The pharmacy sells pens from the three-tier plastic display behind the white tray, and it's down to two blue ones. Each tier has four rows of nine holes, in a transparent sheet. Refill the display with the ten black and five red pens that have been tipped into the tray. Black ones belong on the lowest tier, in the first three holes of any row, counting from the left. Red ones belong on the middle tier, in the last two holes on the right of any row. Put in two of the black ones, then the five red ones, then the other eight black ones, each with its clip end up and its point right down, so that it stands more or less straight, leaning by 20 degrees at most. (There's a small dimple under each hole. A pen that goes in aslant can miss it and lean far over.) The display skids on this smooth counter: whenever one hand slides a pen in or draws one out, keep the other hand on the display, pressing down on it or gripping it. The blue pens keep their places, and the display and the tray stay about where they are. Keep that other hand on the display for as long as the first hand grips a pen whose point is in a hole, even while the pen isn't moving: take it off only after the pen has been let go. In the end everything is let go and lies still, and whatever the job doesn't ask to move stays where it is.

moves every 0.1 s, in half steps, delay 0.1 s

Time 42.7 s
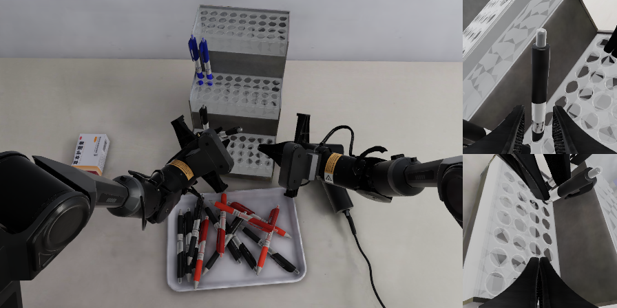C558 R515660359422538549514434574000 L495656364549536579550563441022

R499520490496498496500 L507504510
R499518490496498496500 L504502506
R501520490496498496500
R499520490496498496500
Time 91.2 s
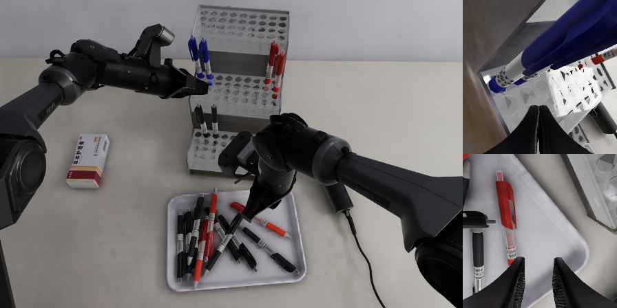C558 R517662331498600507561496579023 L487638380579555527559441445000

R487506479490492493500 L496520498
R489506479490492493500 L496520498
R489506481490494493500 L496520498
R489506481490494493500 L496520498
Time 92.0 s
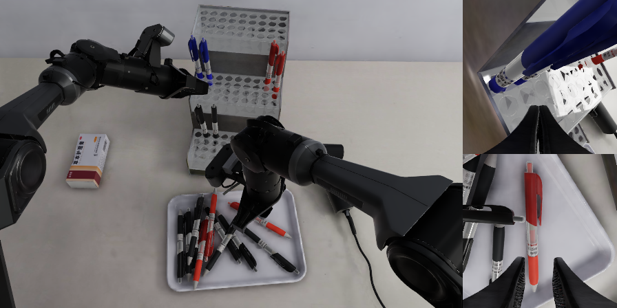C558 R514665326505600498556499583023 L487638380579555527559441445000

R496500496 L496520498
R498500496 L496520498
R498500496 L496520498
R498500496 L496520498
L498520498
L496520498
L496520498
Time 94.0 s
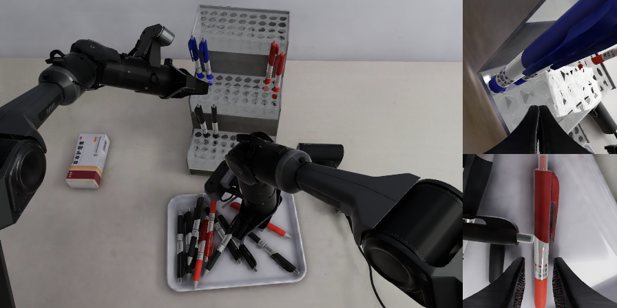C558 R514675324509599493554501584023 L487638380579555527559441445000

R500512504 L496520498
R500508504 L496520498
R502506502 L498520498
R502506502 L498520498
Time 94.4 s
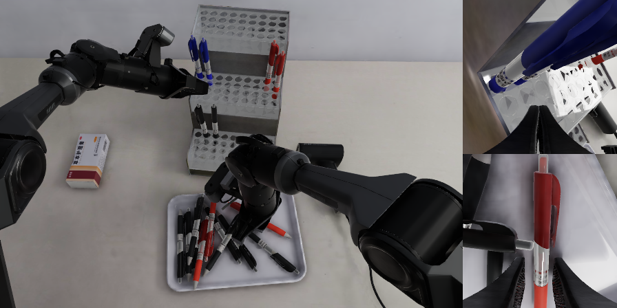C558 R514676324509599493554501584023 L487638380579555527559441445000

R502504502 L496520498
R502504502 L496520498
R502504502 L496520498
R500504502502500500477 L496520498
R500504502502500500477 L496520498
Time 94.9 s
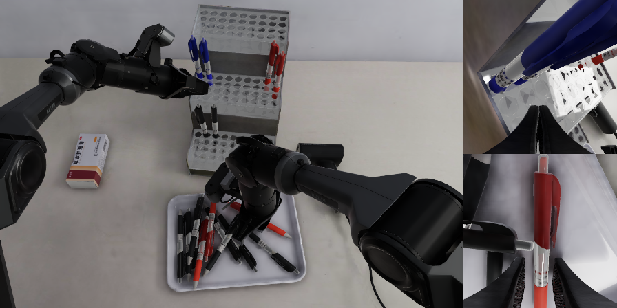C558 R514677324508599494554501584017 L487638380579555527559441445000

R502504498500500498491 L496520498
R502504498500500498491 L496520498
R502502498500500498491 L498520498
R502484498 L496520498
R504466498 L496520498
R504440498 L496520498
R502416500 L498520498
R496424504 L496520498
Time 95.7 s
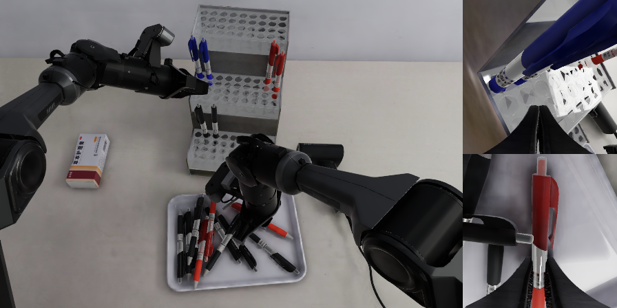C558 R515674324509599493554501584010 L487638380579555527559441445000

R494446506 L496520498
R494466504 L496520498
R494474502 L496520498
R494474504 L496520498
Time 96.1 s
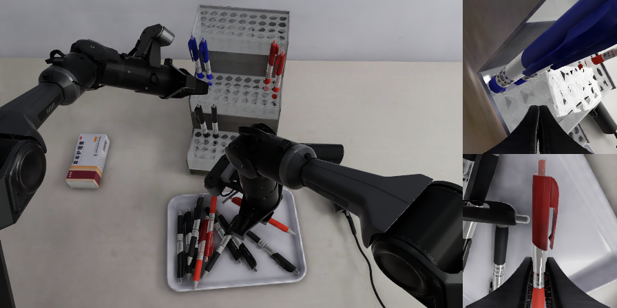C558 R515669324509599493554500584010 L487638380579555527559441445000

R494472504 L496520498
R494476504 L498520498
R496484502 L498520498
R498494502 L496520498
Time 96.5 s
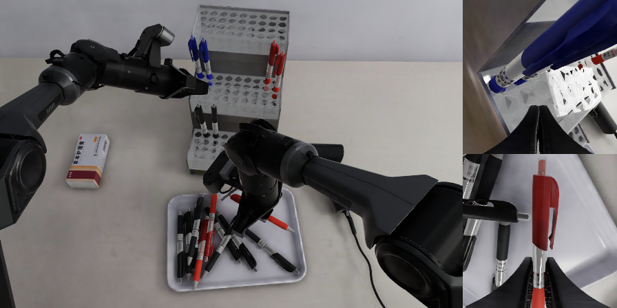C558 R514667324509599494554500584010 L487638380579555527559441445000

L496520498
L496520498
L496520498
L496520498
R493492518511504511491 L496520498
R484482539521508521491 L496520498
R479472553530510530491 L496520498
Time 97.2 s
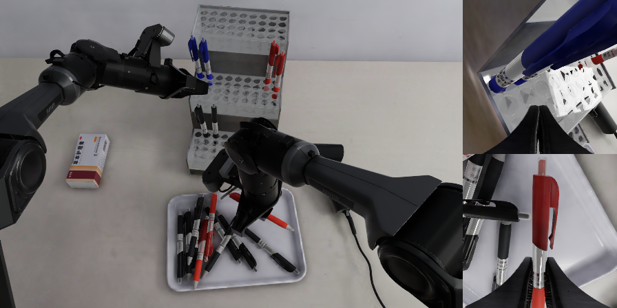C558 R514665325507600497554499584010 L487638380579555527559441445000

R477468561534512534491 L496520498
R481464561534514534491 L498520498
R483460561534514534491 L498520498
R487454559534514534491 L496520498
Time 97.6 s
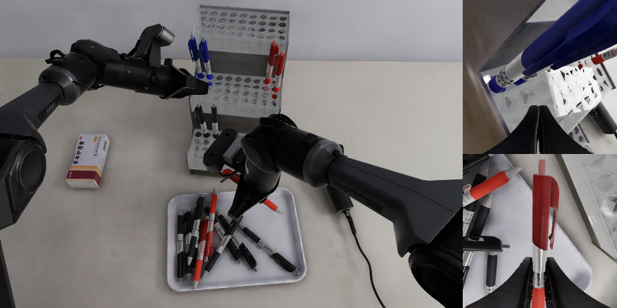C558 R510659334489598515558494581010 L487638380579555527559441445000

R489450559534514536491 L496520498
R493450558534516536491 L496520498
R497452558534516536491 L496520498
R503454556534516536491 L496520498
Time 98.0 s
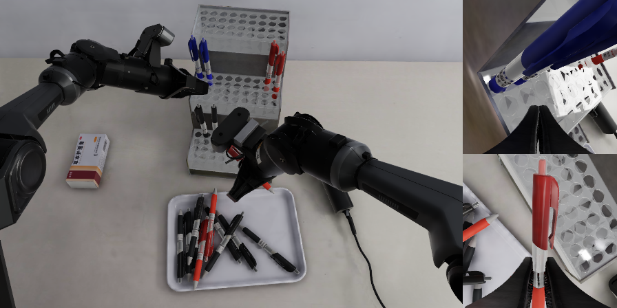C558 R508651343472589536566490575010 L487638380579555527559441445000

R507454554534516536491 L496520498
R511450549534518536491 L496520498
R515448547534518538491 L498520498
R520442543536516538491 L498520498
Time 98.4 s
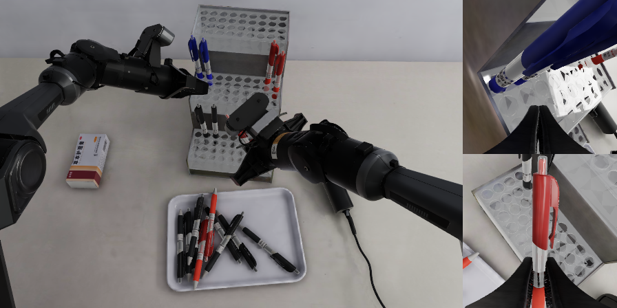C558 R509644351461574554574491567010 L487638380579555527559441445000

R526438541536516536491 L496520498
R528434538536516536491 L496520498
R528432536536516536491 L496520498
R528434540538516536491 L496520498
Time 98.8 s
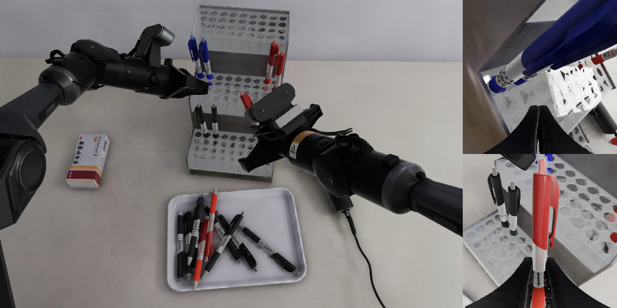C558 R512635356453555569579491560010 L487638380579555527559441445000

R529436546538516536491 L496520498
R531436546538516536491 L496520498
R533436544538516536491 L496520498
R532446540536514534491 L496520498
